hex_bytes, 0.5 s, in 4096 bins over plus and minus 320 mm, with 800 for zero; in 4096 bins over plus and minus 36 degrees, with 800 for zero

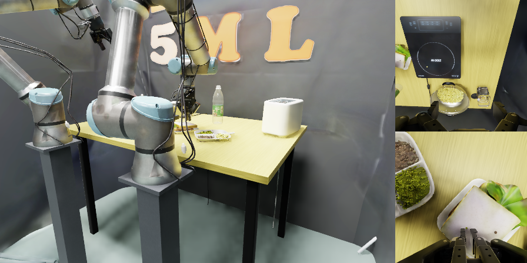R -50 247 1214, 0 100 0, -95 0 32, 11. L -479 -113 1331, 28 87 40, -84 3 53, 88. Camera 311, 0 25 97, 100 0 0

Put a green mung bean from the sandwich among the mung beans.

8187FB834800800800E00800800800800800800000
